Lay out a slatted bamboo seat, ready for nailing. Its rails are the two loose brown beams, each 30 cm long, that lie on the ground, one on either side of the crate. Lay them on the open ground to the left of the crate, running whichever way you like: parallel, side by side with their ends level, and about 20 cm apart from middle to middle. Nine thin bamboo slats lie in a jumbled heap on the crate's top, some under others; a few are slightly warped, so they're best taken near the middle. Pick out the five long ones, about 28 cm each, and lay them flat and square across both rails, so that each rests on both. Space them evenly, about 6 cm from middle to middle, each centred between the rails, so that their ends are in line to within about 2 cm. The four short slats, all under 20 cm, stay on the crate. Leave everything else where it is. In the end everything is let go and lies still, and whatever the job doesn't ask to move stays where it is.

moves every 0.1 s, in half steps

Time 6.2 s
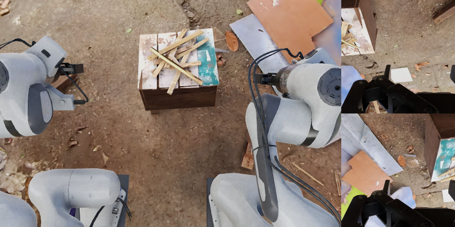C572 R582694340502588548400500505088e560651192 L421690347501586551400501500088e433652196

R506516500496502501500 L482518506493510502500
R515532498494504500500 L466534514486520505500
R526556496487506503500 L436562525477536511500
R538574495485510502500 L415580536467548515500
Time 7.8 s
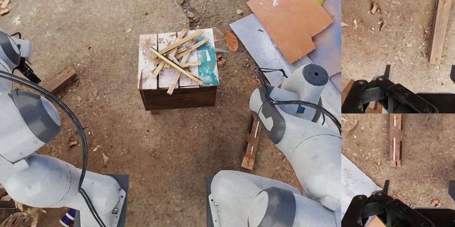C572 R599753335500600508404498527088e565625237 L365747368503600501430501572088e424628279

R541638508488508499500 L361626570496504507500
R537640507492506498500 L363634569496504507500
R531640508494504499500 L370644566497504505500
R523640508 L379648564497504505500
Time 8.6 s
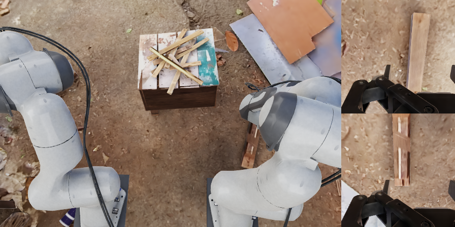C572 R602790335500600503405500531088e575629282 L335789379499600498431501572088e414657320

R513588514 L464626536
R516576510 L476608531
R516558510 L485580527
R514546510 L490560524
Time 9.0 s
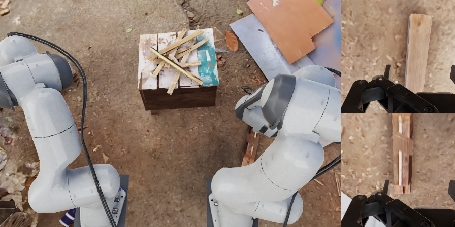C572 R603801335501600501405500530088e579636295 L332805381499600497431502572088e409668326

R514528512 L490534522
R512514511 L493514521
R512504511 L493502519
R510498509 L494498517
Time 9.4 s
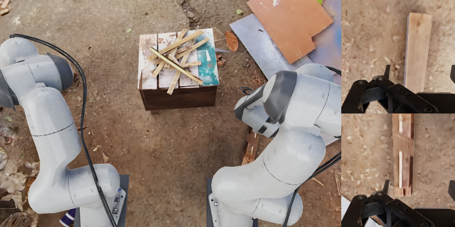C572 R603804336501600501405500530088e581639298 L331809382499600497431501572088e408672327

R511496507 L496498516
R509498504 L497498514
R505498503 L497500512
L498500508
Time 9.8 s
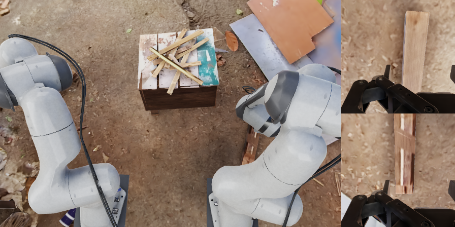C572 R604804336501600502405500530088e582639298 L331808383499600499431500573088e407672327

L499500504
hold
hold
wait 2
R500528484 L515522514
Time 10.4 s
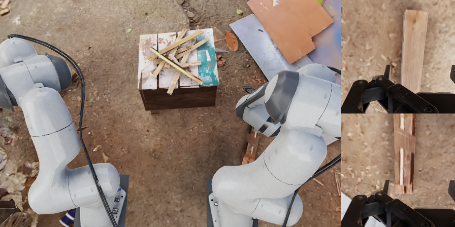C572 R604804337501600503405500530088e583640298 L331809384499600500432500573088e407672327

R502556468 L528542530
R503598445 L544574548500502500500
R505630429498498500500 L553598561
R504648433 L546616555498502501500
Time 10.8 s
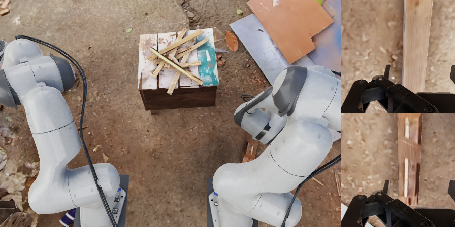C572 R605815330502600503405501530088e591648305 L338817390501600500433500575088e407678330

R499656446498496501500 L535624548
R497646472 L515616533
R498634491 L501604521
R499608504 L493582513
